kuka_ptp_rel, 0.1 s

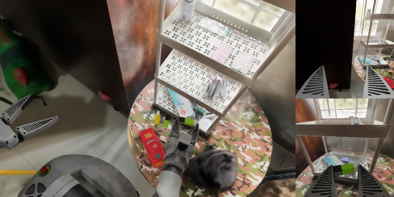R joints -36 -50 -47 -101 57 -9 -25, 654 -162 175, 87 22 -45, 24 -97 -2, 72. L joints 128 -2 -9 -163 -6 16 -7, 341 255 349, 93 -2 -36, -2 -100 1, 119. Camera 329 -198 1019, 34 25 -90, 59 -81 0

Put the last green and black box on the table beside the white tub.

R: PTP_REL {A1 0.11, A2 1.71, A3 -0.83, A4 3.24, A5 -1.28, A6 1.65, A7 1.18}
R: GRIP(68.1)
